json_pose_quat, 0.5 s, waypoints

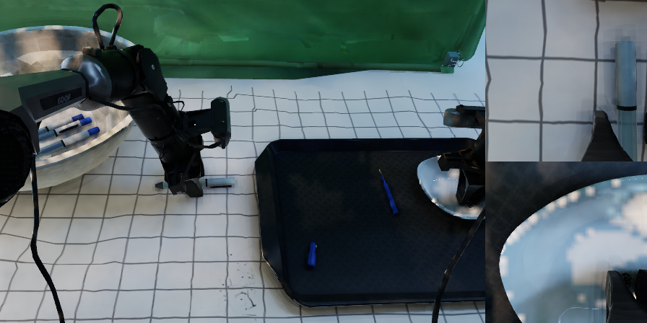R 400 -330 21, -4 1 -100, -4 -100 0, 16. L 425 103 13, 0 -32 -95, -100 -5 2, 31. Camera 9 48 518, 67 -3 -74, -1 -100 3
{"right": {"position": [0.400, -0.330, 0.021], "rotation": [0.003, -1.000, 0.020, 0.021], "gripper": 0.016}, "left": {"position": [0.425, 0.103, 0.013], "rotation": [0.119, 0.717, -0.678, 0.112], "gripper": 0.031}}

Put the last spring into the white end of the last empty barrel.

{"right": {"position": [0.400, -0.329, 0.017], "rotation": [-0.001, -1.000, 0.016, 0.025], "gripper": 0.000}, "left": {"position": [0.426, 0.105, 0.008], "rotation": [0.123, 0.723, -0.671, 0.114], "gripper": 0.000}}
